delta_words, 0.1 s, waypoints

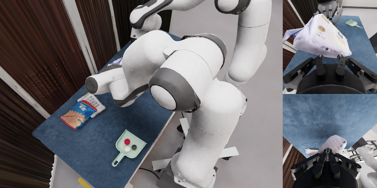R -54 783 732, -20 77 -61, 88 -12 -45, 1. L -105 792 616, 30 72 63, 90 0 -43, 50. Camera 936, 0 83 55, 100 0 0

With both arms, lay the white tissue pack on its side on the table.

R right 22 down 9 near 7 tipnear 6 ccw 1 tipright 12 close 1 L right 29 down 7 away 12 tipnear 5 tipright 13 close 1
